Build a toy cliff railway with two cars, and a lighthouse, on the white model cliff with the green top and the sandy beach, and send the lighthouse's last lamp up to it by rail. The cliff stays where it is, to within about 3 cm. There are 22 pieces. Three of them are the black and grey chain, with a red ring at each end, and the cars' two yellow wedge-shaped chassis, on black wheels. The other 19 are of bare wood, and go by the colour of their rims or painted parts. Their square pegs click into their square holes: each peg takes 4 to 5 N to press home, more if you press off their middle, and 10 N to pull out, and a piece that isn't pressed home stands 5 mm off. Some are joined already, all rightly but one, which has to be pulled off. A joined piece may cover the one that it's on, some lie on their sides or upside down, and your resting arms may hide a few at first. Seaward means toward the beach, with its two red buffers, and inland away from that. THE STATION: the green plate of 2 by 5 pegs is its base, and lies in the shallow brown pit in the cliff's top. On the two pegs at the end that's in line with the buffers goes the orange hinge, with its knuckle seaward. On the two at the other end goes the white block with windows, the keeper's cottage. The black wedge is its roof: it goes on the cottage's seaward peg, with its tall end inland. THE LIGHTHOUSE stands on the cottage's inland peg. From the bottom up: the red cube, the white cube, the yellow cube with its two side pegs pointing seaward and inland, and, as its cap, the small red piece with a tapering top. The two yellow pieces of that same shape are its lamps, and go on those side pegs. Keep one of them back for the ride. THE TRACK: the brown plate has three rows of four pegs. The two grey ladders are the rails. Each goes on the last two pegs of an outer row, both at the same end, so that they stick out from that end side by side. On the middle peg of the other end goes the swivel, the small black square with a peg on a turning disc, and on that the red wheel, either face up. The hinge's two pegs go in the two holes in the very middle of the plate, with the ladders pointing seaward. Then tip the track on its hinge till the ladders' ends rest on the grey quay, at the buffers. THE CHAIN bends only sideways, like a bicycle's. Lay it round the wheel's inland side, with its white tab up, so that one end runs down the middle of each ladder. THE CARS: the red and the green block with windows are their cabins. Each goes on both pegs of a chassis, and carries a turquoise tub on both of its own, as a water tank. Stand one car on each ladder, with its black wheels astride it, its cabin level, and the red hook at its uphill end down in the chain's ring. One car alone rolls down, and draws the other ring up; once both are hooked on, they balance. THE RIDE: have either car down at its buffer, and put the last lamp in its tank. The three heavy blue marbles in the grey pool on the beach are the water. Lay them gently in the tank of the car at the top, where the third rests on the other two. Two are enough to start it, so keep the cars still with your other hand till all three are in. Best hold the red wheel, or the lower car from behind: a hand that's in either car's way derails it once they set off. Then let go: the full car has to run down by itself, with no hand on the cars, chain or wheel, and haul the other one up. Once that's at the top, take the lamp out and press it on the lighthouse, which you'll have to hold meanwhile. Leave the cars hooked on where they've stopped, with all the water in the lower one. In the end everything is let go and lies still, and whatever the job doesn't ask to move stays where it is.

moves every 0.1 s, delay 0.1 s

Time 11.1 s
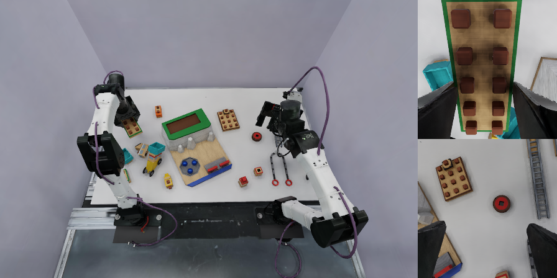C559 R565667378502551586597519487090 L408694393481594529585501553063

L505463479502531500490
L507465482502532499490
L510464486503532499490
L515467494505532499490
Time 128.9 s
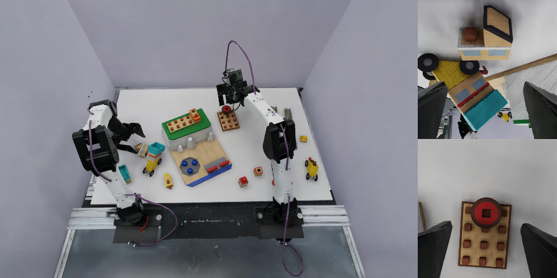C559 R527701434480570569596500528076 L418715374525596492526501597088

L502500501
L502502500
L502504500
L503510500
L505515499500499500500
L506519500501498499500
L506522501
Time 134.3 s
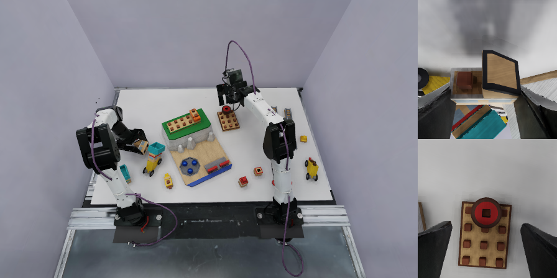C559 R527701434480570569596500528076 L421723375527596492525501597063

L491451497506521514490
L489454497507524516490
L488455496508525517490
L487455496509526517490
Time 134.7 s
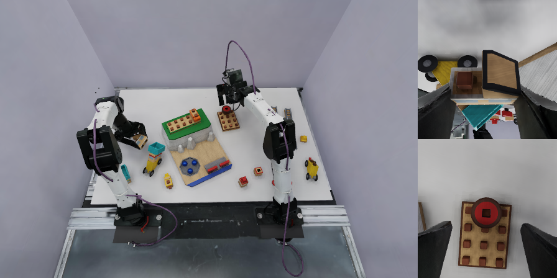C559 R527701434480570569596500528076 L422713376518598493540499592063

L486454497510526517490
L485453498512526517490
L485453499512526517490
L484453499513526516490
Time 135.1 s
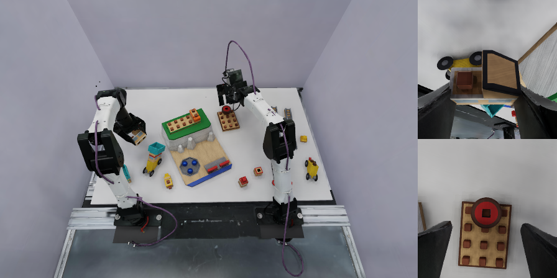C559 R527701434480570569596500528076 L421703376504600498562498579063

L484453501514527516490
L484453501516527515490
L485453502516527514490
L486452503517526514490
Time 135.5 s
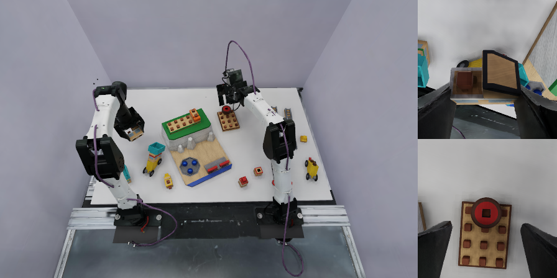C559 R527701434480570569596500528076 L419694376496600508579498562063

L486451506519526513490
L486452506520526512490
L486451508521526511490
L487450511523526510490
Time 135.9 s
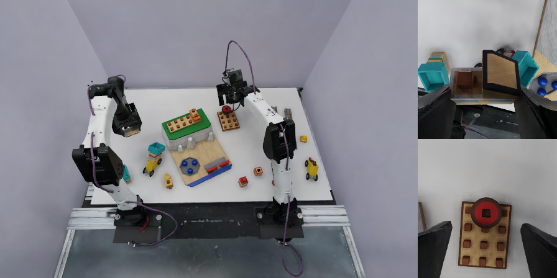C559 R527701434480570569596500528076 L418686375493598519589498545063

L489451513524526509490
L495458515524527508490
L499463516525526506490
L507474518525526505490
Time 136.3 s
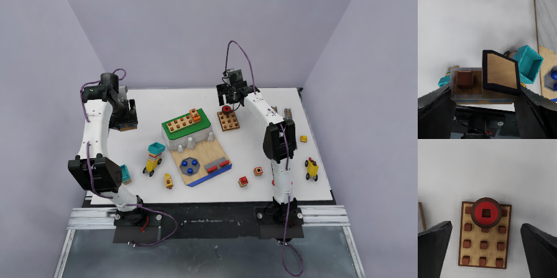C559 R527701434480570569596500528076 L417676376495593536598498519063

L513485518524526503490
L519492520524526502490
L523493524525526501490
L527491527527527500490
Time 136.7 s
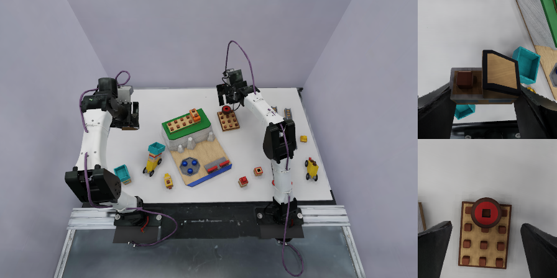C559 R527701434480570569596500528076 L421677377505588548600496497063

L528489528528527499490
L528488529529526497490
L528487529529526496490
L530486528529527495490
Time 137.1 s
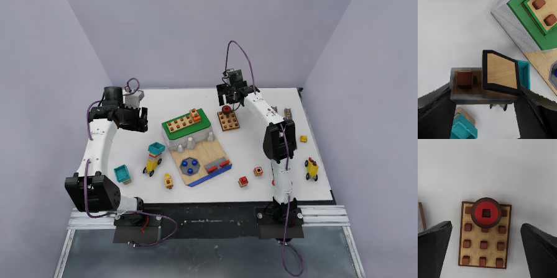C559 R527701434480570569596500528076 L429682380521580556596493474063

L531485528529527494490
L532484527528527493490
L533483526528527492490
L534482525528527491490
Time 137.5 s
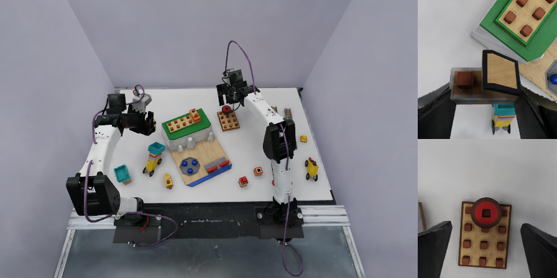C559 R527701434480570569596500528076 L437687384539569560588490454063

L534484524528528491490
L534486523526528490490
L534488523525528489490
L526487519521521492490
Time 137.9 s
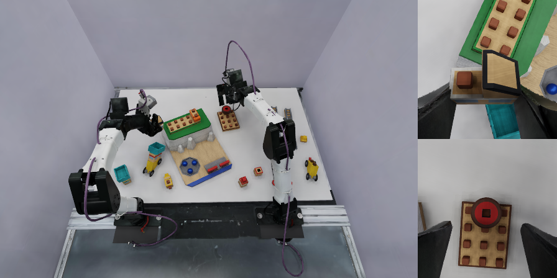C559 R527701434480570569596500528076 L444688387557557560577490437063

L524486516520520492490
L522484514519518492490
L521485514518518492490
L517488511515514494490
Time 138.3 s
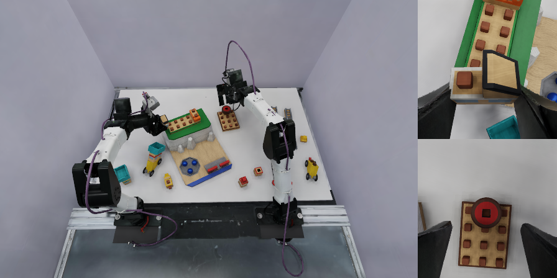C559 R527701434480570569596500528076 L451690390572544553563490423063

L515488509514513494490
L513487507514512495490
L513487508513511495490
L513490507512511495490
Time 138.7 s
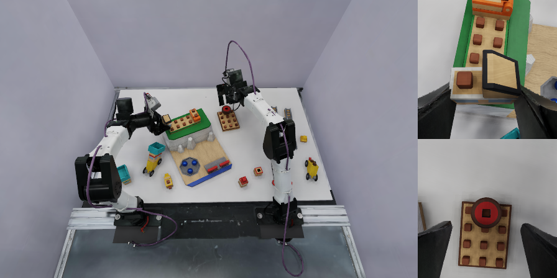C559 R527701434480570569596500528076 L454690392579538549556491418063

L510490506511509496490
L509489505511509497490
L508489505511508497490
L507488505510507498490
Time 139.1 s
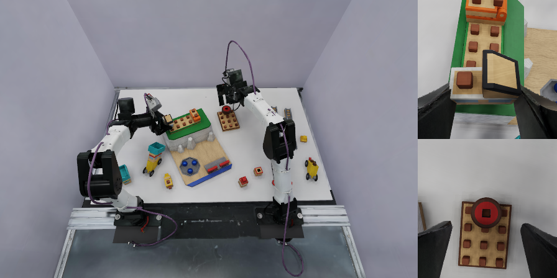C559 R527701434480570569596500528076 L457691393583533545550491414063

L506488505510506498490
L504488504509505499490
L503487504509504499490
L503488504509503499490
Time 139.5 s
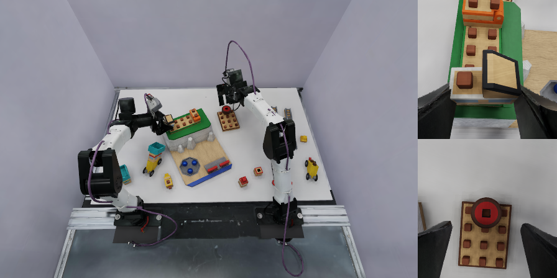C559 R527701434480570569596500528076 L458691393585531543547491412063

L502488505509503499490
L502489504508503499490
L502489503507503499490
L502489503507503499490
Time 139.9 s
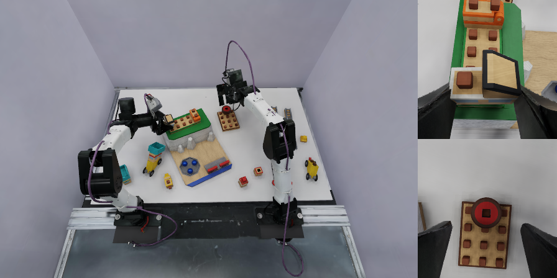C559 R527701434480570569596500528076 L458691393585530543547493412063

L502489503507503500490
L502489503507503500490
L502489504507503500490
L502489503507503499490
L502489503507503499490
L502490503507503500490
L502489504507503500490
L502490504507503500490
L502489504507503500490
L502489504507503499490
L502489503507503499490
L502489503507502499490
L502489504507502500490
L502489504507502500490
L502489503507502500490
L501489503506502500490
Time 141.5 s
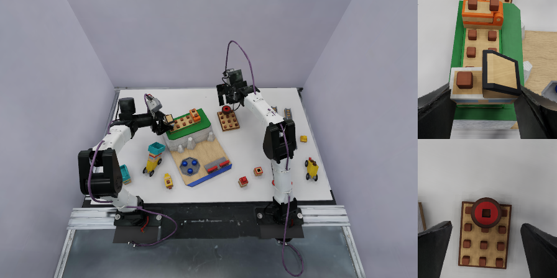C559 R527701434480570569596500528076 L458691393585530543547493412063

L501489504506502500490
L501489504506502500490
L501489504506502500490
L501489504506502500490
L501489504506502500490
L501489504506502500490
L501489503506502499490
L501490504506502499490
L500491504505501500490
L500492503504500500490
